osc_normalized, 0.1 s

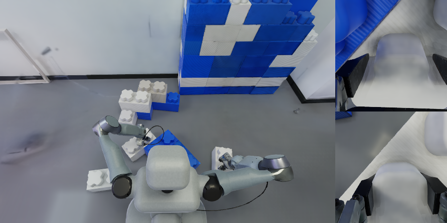R 229 -472 179, 15 10 -98, 58 -82 0, 52. L 477 203 176, 17 -2 -98, 9 100 0, 81. Camera -127 12 1595, 55 -2 -84, -1 -100 1

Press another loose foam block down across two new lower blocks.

[0.023, 0.030, 0.149, 0.004, -0.008, 0.012, 0.79, -0.002, 0.006, 0.126, 0.000, 0.000, 0.000, -0.61]
